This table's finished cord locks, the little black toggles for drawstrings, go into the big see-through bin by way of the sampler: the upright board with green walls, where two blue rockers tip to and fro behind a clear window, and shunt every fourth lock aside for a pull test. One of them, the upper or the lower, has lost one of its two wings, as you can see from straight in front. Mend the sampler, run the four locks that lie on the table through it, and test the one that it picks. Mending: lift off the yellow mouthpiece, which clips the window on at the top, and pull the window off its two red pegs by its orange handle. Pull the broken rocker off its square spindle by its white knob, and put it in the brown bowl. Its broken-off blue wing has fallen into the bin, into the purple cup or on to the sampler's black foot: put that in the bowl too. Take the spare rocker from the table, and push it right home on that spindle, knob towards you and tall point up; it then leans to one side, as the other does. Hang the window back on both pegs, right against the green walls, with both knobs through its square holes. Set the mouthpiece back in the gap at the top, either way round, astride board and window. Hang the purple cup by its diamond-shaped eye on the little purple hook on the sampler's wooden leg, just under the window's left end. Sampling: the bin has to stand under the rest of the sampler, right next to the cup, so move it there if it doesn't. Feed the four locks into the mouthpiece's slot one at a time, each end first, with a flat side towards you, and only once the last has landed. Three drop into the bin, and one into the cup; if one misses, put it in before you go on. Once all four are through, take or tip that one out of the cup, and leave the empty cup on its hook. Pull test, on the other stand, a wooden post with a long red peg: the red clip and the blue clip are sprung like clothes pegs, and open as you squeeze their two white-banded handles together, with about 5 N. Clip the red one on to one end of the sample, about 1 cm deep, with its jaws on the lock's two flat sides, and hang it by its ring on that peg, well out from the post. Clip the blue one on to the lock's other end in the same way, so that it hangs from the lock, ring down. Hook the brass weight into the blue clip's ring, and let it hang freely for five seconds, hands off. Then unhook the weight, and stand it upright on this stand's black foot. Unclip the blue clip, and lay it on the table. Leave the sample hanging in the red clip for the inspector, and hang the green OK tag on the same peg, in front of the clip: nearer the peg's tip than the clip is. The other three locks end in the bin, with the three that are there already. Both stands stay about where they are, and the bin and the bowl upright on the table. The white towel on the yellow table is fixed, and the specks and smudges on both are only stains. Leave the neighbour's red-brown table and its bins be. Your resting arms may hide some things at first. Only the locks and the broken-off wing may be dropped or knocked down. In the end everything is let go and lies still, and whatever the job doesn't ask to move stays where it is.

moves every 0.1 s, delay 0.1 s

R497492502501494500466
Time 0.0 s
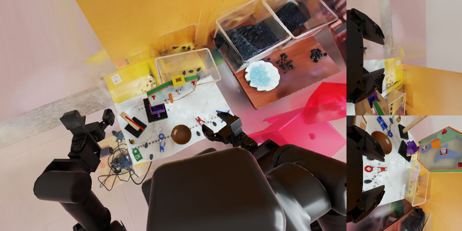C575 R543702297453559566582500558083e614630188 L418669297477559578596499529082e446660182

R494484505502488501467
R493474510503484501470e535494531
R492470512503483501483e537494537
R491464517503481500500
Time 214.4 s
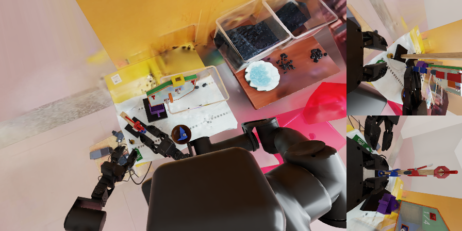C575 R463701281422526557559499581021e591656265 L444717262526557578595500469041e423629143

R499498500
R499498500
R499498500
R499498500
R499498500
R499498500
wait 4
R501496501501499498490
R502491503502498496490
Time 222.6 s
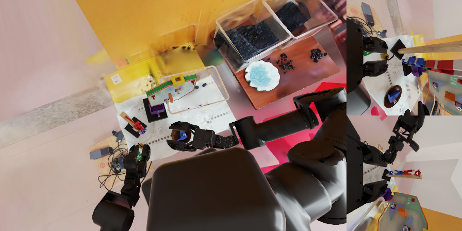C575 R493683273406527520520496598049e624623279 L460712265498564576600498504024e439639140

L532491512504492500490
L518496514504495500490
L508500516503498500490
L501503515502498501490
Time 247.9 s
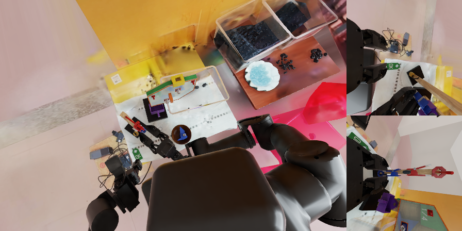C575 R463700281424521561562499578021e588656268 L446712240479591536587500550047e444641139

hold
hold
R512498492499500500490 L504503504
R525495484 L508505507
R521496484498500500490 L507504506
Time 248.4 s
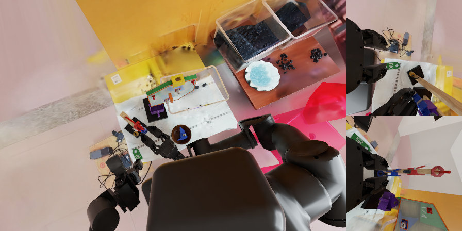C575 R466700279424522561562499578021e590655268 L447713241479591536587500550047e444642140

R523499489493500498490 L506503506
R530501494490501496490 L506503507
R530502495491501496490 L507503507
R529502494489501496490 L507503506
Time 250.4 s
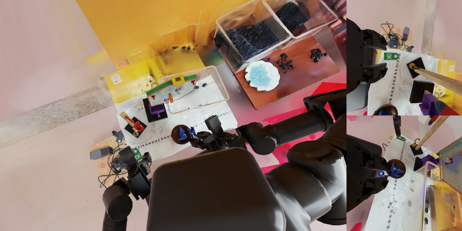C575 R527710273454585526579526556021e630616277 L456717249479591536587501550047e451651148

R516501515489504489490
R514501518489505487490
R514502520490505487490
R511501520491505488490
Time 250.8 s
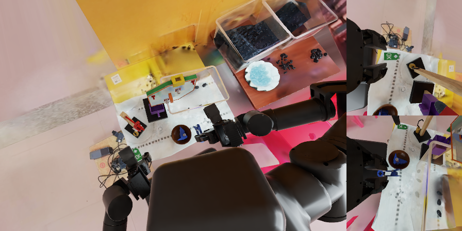C575 R535711276472595510586521546021e628612281 L456717249479591536587500550047e451651148

R513503519490505488490
R511503519490504489490e485499516
R512503519491504489490e485499516
R512503517492504489490
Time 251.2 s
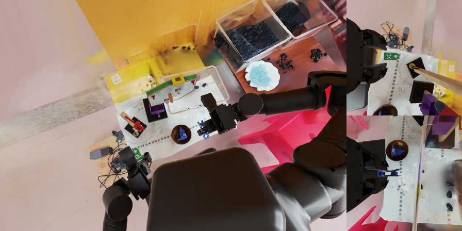C575 R540713281489599495592512537021e624612286 L456717249479591536587500550047e451651148

R512503514492504489490
R510505513492504491490
R508507512493503492490
R506511510496502495490
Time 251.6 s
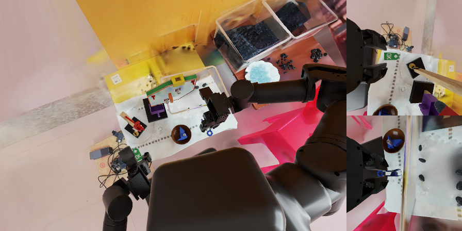C575 R546715285503598483595503531021e618614291 L456717249479591536587500550047e451651148

R502512506498501498490
R501508502
R500507500
R500507499
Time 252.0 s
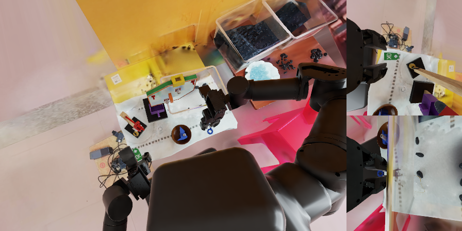C575 R547718287506598480596500529021e615616292 L456717249479591536587500550047e451651148

R500508499
R499505499
R499505499
R499506499
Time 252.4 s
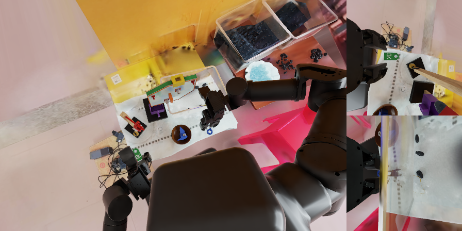C575 R547721287506598480596500529021e615617292 L456717249479591536587500550047e451651148

R500508499
R500505499
R500502499 Le505501499
Le505501499
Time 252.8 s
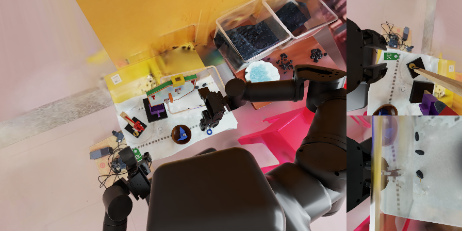C575 R547723287506598480596500529021e614618292 L456717249479591536587500550047e451651148

hold
hold
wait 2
L498507502
L497512504
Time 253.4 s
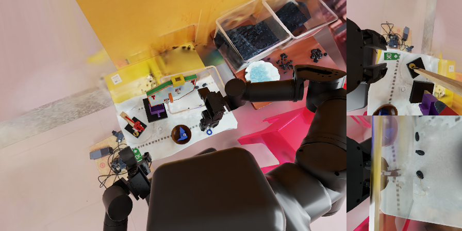C575 R547723287506598480596501529021e614618292 L456717249479591537587500550047e453651148

L496512504
L497509505
L498508504
L499507504
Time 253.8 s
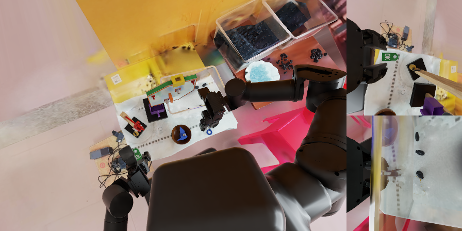C575 R547723287506598480596501529021e614618292 L454721250479591536587500550047e452652149

L499507504
L498507504
L498506504
L499503503
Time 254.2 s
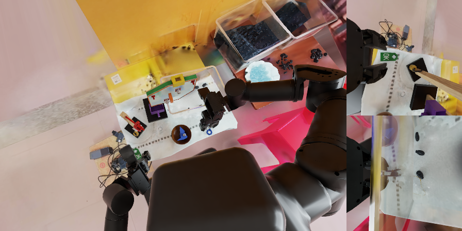C575 R547723287506598480596501529021e614618292 L454724251479591536587500550047e452652150

L500501502
hold
hold
R500500500500500499527 L500501501500500499460
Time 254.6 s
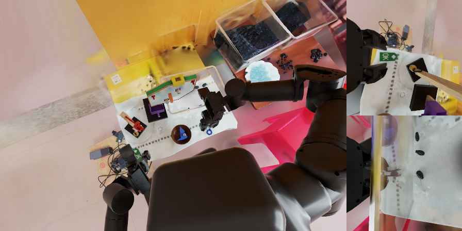C575 R547723287506598480596501529021e614618292 L454725251479591536587501550047e452653150

R500500500500500499527 L500501501500500499460
R500500500500500500524 L500500501500500500460
R500500501501501500510 L500500500500500500468
L500500500500500500467
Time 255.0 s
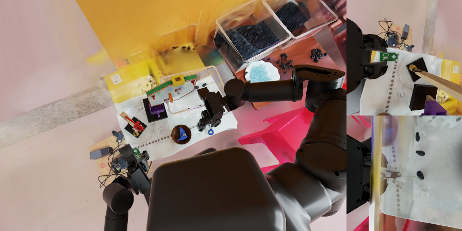C575 R546723287506598480596500529045e614618292 L454725252479591536587500550033e452653150

L499500500500500500467
hold
hold
R502487500 L502484496
R504474499 L504469493
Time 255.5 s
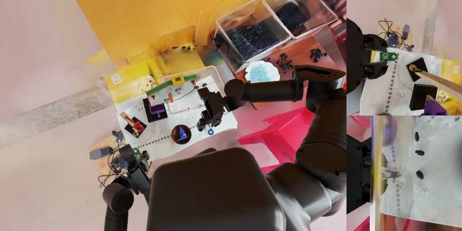C575 R547722287506598480596500529047e615617292 L454724251479591536587500550033e452652150

R509464501 L504464495506501503490
R516462502 L502467497512501506490
R521465502 L503477497513501508490
R520468501 L505485498512502507490
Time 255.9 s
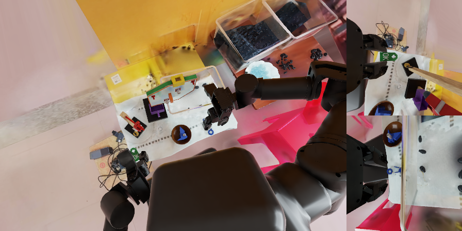C575 R553710286507598480596499528047e622610289 L454711251474584547587499550033e452648143

R516474501 L505491498509502505490
R506486501 L504490499511502506490
R500495501 L503487501515502508490
R498499501 L506487499516502509490
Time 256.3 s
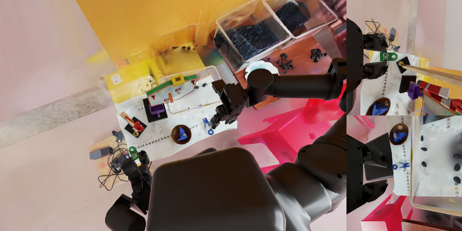C575 R559702286507598480596499529047e627603286 L454704253467571562588499548033e451640134

R498499501 L506489498515502509490
R498499501 L506489499515503508490
R498499501 L504489500515503509490
R498499501 L504488500515502509490
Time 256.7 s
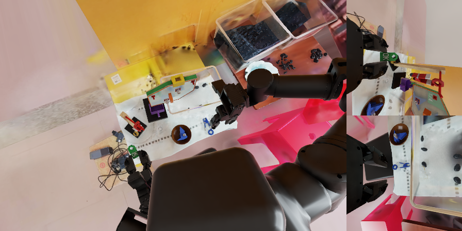C575 R559702286507598480596499529047e627603286 L455698254461549578589500545033e452634129

R498499501 L504488501516502509490
R499499501 L505486502516502509490
L504485503516502509490
L505481505517502509490
